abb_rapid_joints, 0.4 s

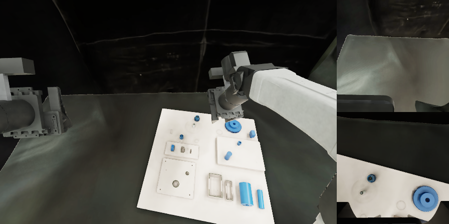R joints 3 105 84 -44 0 2, 401 -225 87, 42 2 -91, 3 -100 -1, 46. L joints -1 73 72 -43 -1 1, 334 249 215, 73 1 -69, -1 -100 -2, 74. Camera 86 -31 546, 63 -3 -78, -7 -100 -2
T_ROB_R: MoveAbsJ [3.4,105.1,83.6,-43.6,0.1,1.5], vmax, fine, tool0;
T_ROB_R: g_MoveTo 45.7;
T_ROB_L: MoveAbsJ [-0.6,72.5,72.2,-42.9,-1.0,0.7], vmax, fine, tool0;
T_ROB_L: g_MoveTo 73.9;

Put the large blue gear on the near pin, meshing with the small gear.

T_ROB_R: MoveAbsJ [-4.1,106.1,85.4,-43.8,0.6,1.4], vmax, fine, tool0;
T_ROB_R: g_MoveTo 45.8;
